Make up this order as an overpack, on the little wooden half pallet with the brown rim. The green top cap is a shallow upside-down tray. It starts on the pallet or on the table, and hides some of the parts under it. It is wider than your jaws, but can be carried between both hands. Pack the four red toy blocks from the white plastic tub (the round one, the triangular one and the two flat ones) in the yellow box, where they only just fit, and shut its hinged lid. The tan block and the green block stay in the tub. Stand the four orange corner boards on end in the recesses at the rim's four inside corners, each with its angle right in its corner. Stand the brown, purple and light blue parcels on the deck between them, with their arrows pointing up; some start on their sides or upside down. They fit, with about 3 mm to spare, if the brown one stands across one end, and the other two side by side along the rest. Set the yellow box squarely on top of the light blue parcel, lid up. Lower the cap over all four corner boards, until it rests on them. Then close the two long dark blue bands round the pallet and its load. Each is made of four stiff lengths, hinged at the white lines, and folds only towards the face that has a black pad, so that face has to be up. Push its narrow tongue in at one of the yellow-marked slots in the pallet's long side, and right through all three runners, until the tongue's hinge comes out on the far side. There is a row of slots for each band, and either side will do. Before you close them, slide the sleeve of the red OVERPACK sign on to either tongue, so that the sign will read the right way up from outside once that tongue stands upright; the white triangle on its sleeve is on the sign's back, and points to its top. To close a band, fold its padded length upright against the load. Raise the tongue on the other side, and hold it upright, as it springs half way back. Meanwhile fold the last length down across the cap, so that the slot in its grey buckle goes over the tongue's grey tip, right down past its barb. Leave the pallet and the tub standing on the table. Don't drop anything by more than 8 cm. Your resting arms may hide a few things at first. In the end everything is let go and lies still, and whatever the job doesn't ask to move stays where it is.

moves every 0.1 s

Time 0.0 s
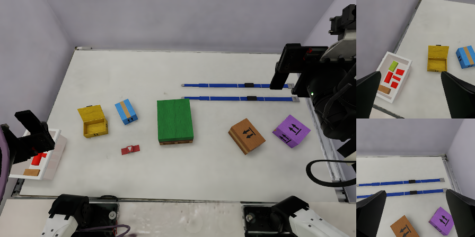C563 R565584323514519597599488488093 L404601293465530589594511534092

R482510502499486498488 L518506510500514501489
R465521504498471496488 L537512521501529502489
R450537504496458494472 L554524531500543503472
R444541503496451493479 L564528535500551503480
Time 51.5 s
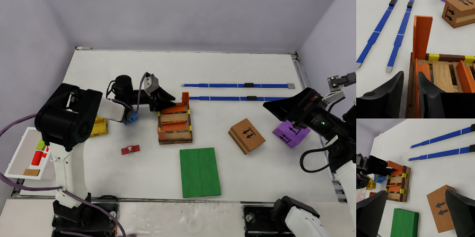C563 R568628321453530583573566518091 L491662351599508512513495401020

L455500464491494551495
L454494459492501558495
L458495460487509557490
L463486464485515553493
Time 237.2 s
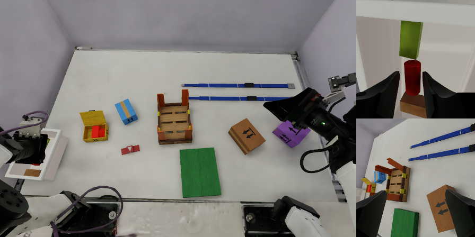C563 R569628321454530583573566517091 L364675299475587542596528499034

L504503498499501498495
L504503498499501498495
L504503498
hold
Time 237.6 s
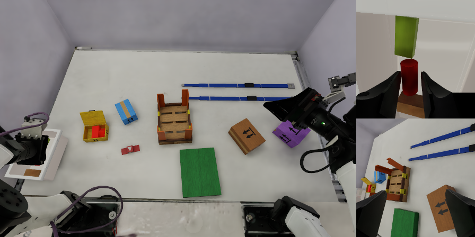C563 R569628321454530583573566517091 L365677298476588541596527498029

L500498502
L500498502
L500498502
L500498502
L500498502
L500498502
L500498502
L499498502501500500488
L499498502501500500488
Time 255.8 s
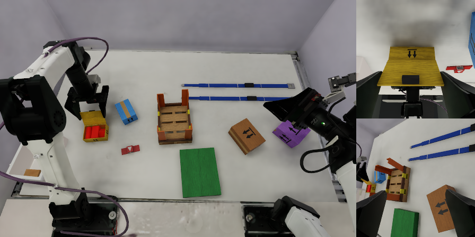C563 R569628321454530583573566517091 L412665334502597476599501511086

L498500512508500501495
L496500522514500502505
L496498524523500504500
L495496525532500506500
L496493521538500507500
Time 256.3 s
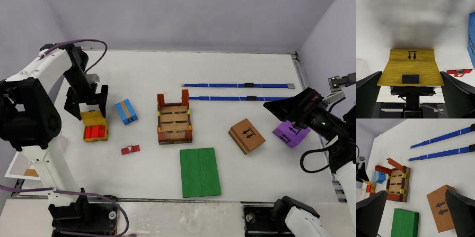C563 R569628321454530583573566517091 L412665334501599487599501511086

L496490520539500507500
L496489519539499507500
L497488517538499507500
L497487516538499507500
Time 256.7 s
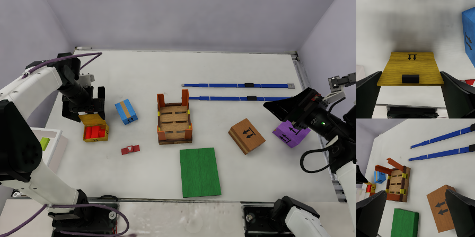C563 R569628321454530583573566517091 L412663332497599516599501512086

L497486515538499507500
L497485514537499507500
L497484512537499507500
L498484511537499507500
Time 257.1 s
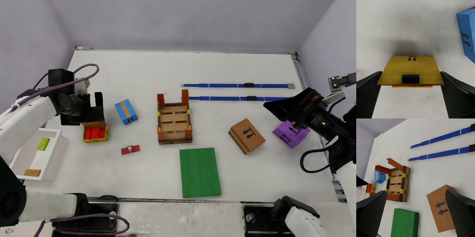C563 R569628321454530583573566517091 L413663328494590543599501512086

L498483510537499507500
L498484508536500506500
L498485506535500506500
L498485508530500505500
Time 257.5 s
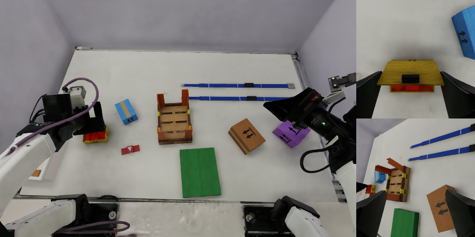C563 R569628321454530583573566517091 L413662324491575565599500513086

L498484510526500505500
L499491508515500503500
L501499504506501502500
L500498504504501502500
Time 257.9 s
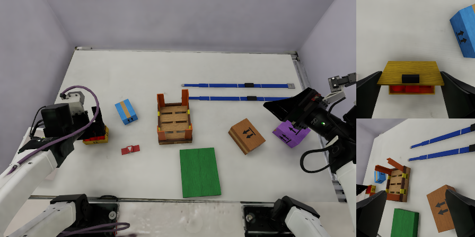C563 R569628321454530583573566517091 L413663323491569572599500513086

L500498505504501502500
L500498505504501502500
L500498505504501502500
L500498505504501502500
L500498505504501502500
L500498504503500501500
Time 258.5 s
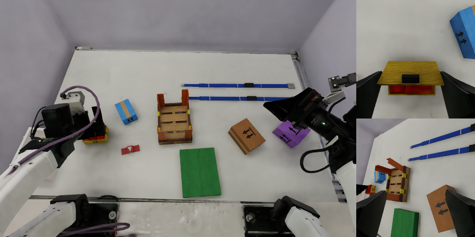C563 R569628321454530583573566517091 L413663324490568572599500513086

L500498503
L500498502
L500498502
L500498502
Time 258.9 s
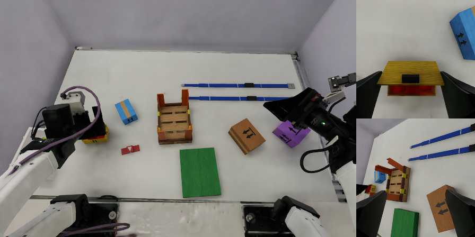C563 R569628321454530583573566517091 L413663324490568573599501513086

L500498502
L500498502
L500498501
L500498501
L500498502
L500498501
L500498501
L500498501
L499498501
L500498501
L500498501
L499498501
L499498501
hold
L499498501501500500514
L499498501501500501507
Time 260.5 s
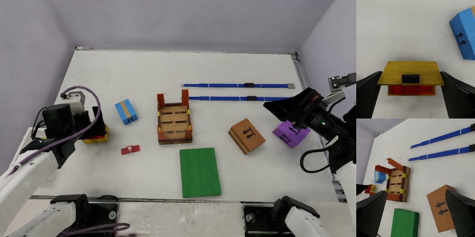C563 R569628321454530583573566517091 L414663324490568573599501513089

L499499501501500501506
hold
hold
hold
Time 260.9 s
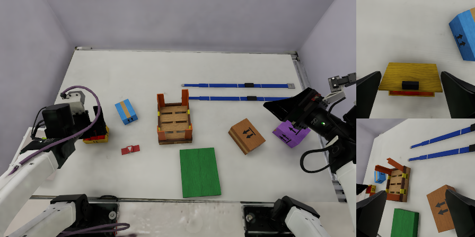C563 R569628321454530583573566517091 L413662324490567574599501513092

L500500495499500500500
L501499491498500500500
L502487481494500500500
L503478470490500499500
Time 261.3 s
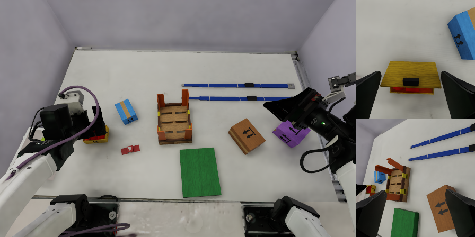C563 R569628321454530583573566517091 L414660322490567574599501512092

L500478491475500496460
L497479518462501494460
L496504526461500494460
L499539510463501494460
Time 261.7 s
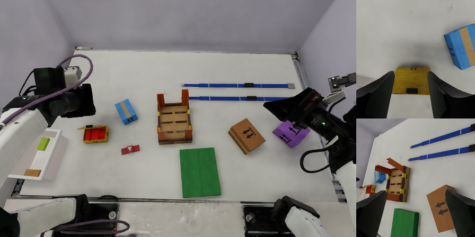C563 R569628321454530583573566517091 L413653334491582556599503512042

L502541479473500495460
L502516477485500496474
L501503489493500497495
L501501493496500497500
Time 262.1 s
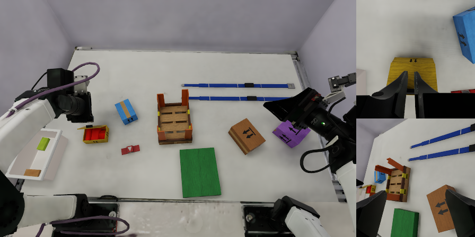C563 R569628321454530583573566517091 L413660329493590544599503511008

L500501495496499497500
L500500495496499497500
L500500496497499498500
hold
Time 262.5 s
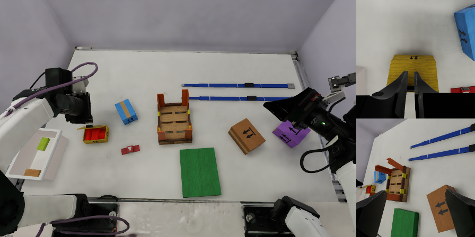C563 R569628321454530583573566517091 L413659328494591541599502511008

L501501499
hold
hold
hold
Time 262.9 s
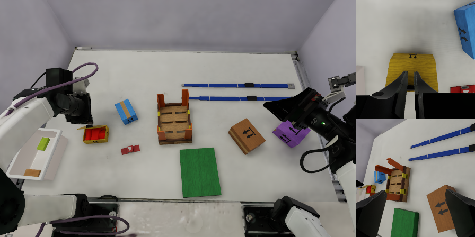C563 R569628321454530583573566517091 L413660328494591540599501511008

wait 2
L501501500
L503503498502500500500
L505505497503499500500
L506507495504499500500
L507509493504499500500
L506509490503499501500
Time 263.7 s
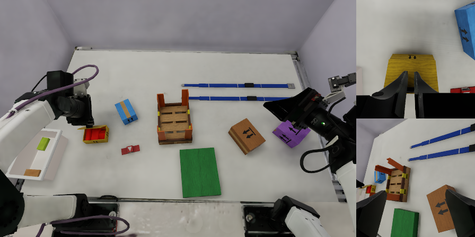C563 R569628321454530583573566517091 L413662327494591541599501512008

L505506490503499501500
L505507489
L504507488
L503507489
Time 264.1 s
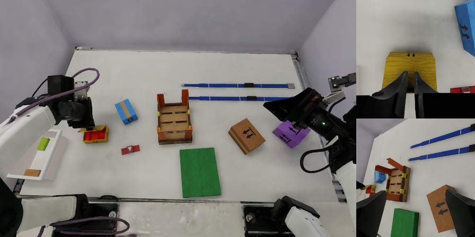C563 R569628321454530583573566517091 L414663325495590543599500512008

L503508489
L503509489
L503510488
L503510488
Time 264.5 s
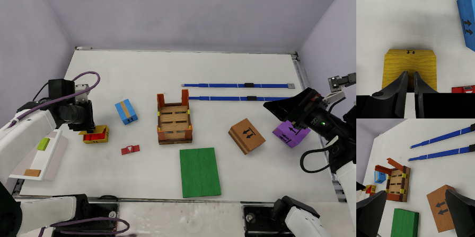C563 R569628321454530583573566517091 L414664323495590543599500512008

L503508491
L503509491
L502509492
L503512490
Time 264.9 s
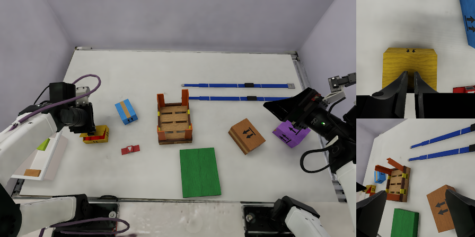C563 R569628321454530583573566517091 L414666322495590543599500512008

L503512490
L502510491
L502510493
L502510493
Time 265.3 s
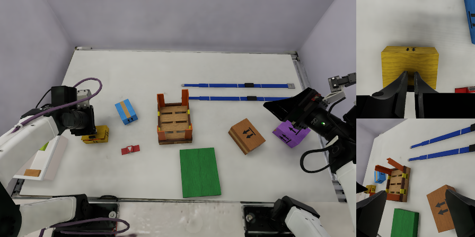C563 R569628321454530583573566517091 L414668321495590543599500512008

L502512493
L502513492
L502513493500499501500
L502512493
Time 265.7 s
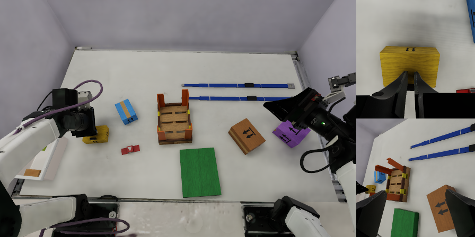C563 R569628321454530583573566517091 L414670320495590543599500512008

L502514492
L500500500500500500500
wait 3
R501520497491496486500 L502498498
R503539494481491471500 L502495495
R501546494474485461500 L505481496500501498500
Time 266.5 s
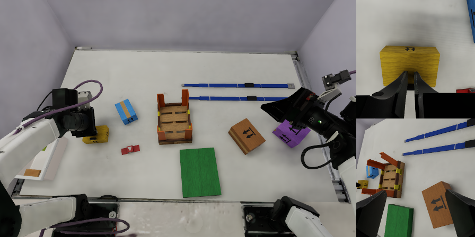C563 R568632321454541579580558517091 L414669320495590543599500512008

R501546492470480457500 L507466497501502496500
R502545489468479456500 L515451506513504486531
R504541486468479457500 L522443513525506476531
R505535487470478457500 L527437511533506466540
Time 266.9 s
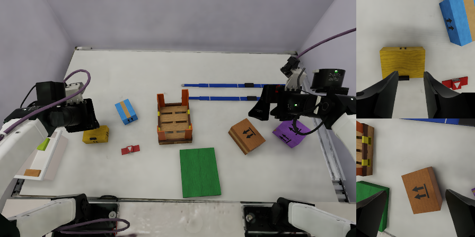C563 R565643323461577551592531524091 L417656323507584554598486510040

R507534487470478457500 L530431510537507459540
R506531488470478458500 L533432508538508457540
R506528490471478458500 L533434505538510457532
R495530492473479466500 L528448502531509465515
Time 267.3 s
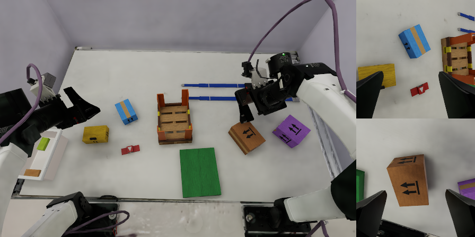C563 R562651324481595523592509539091 L421638325530556577588453500085

R486533493475480474500 L521459500524508473508
R490534490481489483500 L516474500516507483500
R498532489488497489500 L512486499510506490500
R506518490494502493500 L509495498505504495500
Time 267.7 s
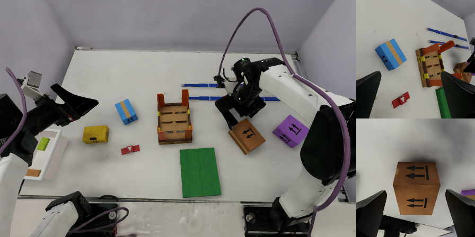C563 R555663325496600501585503553091 L424628326543533584576436486092

R510508492497503495500 L506500497503503497500
R508504494497503496500 L505502497502502498500
R507504493497503496500 L504503497502502498500
R508504492496503496500 L503503497
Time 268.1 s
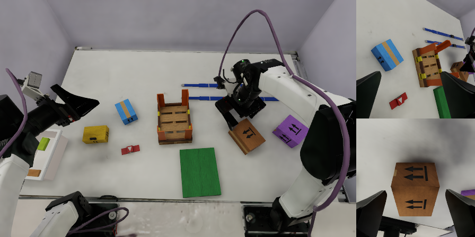C563 R555663325497600502585502553091 L426628326545531584574435484092

R507503492496502496500 L502502498
R507503492496502497500
R506503492496501498500
R504502493497501498500
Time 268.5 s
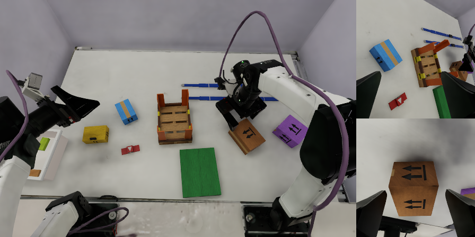C563 R556664324499600500586501551091 L426628325546529584574435482092

R503501495
R501500497
hold
hold
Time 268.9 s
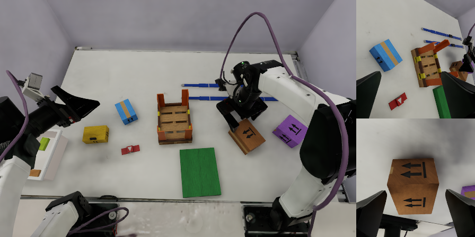C563 R557664323500600499586500551091 L426628325546529584574435482092

hold
hold
R497508502501500501500
R495514504502501501500
R494517505503501501500
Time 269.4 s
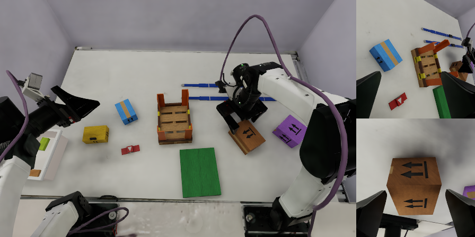C563 R557666322501600497586501550091 L426628325546529584574435482092

R494517508504501502500
R494514509504500502500
R495512509504500502500
R495511508503499502500
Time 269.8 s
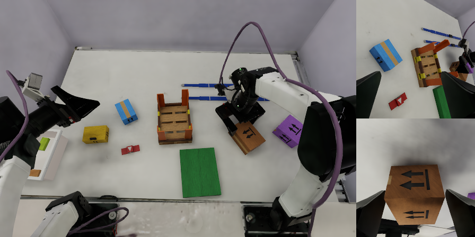C563 R557671322501600497587501549091 L426628325546529584574435482092

R495508507503499501500
R495507506
R496507504502499501500
R497508503
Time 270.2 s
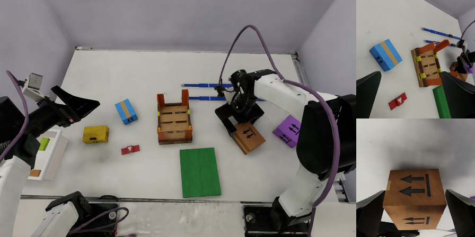C563 R557673322501600497587501549091 L426628325546529584574435483092

R497506504
R496504505
R496501506
R496500506
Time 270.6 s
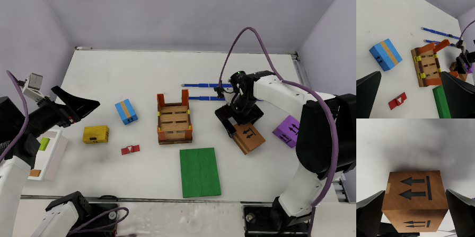C563 R557674321501600496587501549091 L426628325546530584573434483092

R496500505
R496500505
R497500505
R497500504
R498500502
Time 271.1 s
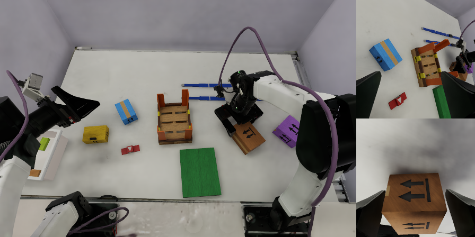C563 R557674322500600498587501550091 L426628325546530584573434483092

R498500501
hold
hold
hold
hold
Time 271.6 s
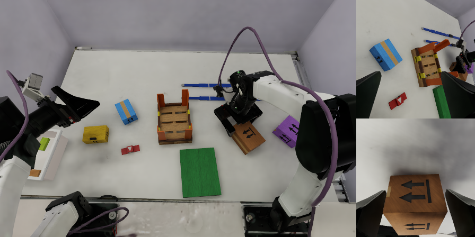C563 R556674323500600499587501550091 L426628325546530584574434483092

R500500500500500500472
R500500500500500500472
R500499500500500500480
R500499500500500500491
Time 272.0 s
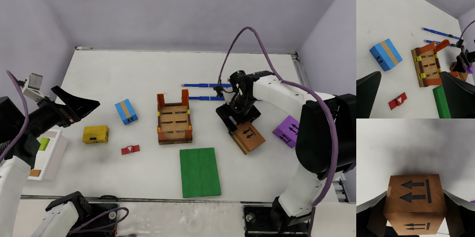C563 R556674323500600499587501550074 L426628325546530584574434483092

R500500499500500500490
R500500499500500500490
R500491498499500500490
R501483496498500500490
R491468494497496507490
R481453492496493513490
R461441495500485525490
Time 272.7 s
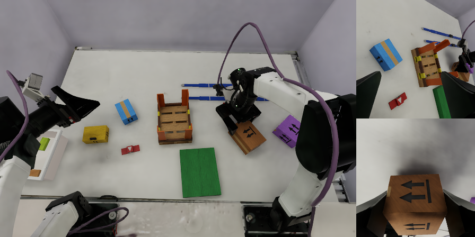C563 R554670322496600496586506551074 L426628325546530584574434483092

R445434496504478535490
R430428494507472544490
R422424493509469549490
R419425495509467552490
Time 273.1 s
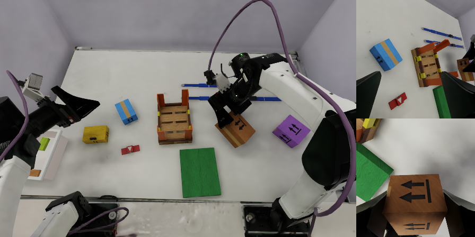C563 R537654323462592497565529570074 L426628325546530584574434483092

R419426496509467553490
R422427499510468551490
R425429501511469549490
R442452501507476536490
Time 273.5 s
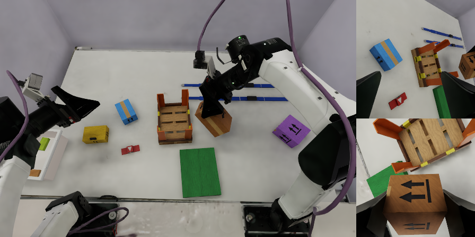C563 R517637326429570491528539588074 L426628325546530584574434483092

R458473500502483524490
R476485497500490515490 L505508499502502516500
R486487498500494510490 L511516498504505532500
R491485497501496509490 L523508498510511545500
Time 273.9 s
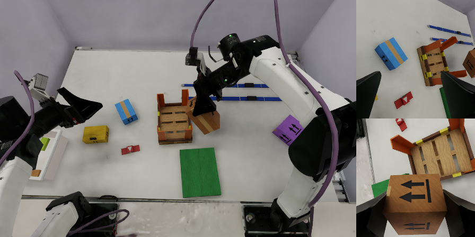C563 R510636326424563485516542589074 L428630325544535583581445480092

R493483498501496508490 L532496498516516551500
R493484498501497508490 L533490498519518552500
R493484498501497508490 L531486500521518552500
R494487499501498507490 L531485502521519552496
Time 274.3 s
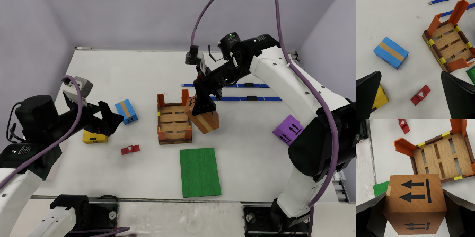C563 R509634326422560483513542590074 L444632321546544577588489453092

R496489499501498505490 L531486503521519551500
R497492500501499503490 L532484503522519550495
R499495500 L533484504522519550500
L535481504523519549500
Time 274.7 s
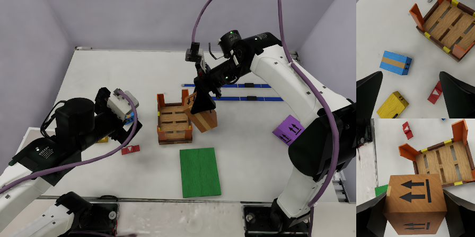C563 R508632326420557483510541591074 L459633318545552572566535433087

L537478504523519548500
L538477503524519547500
L539477503524520546500
L540478502523520546500
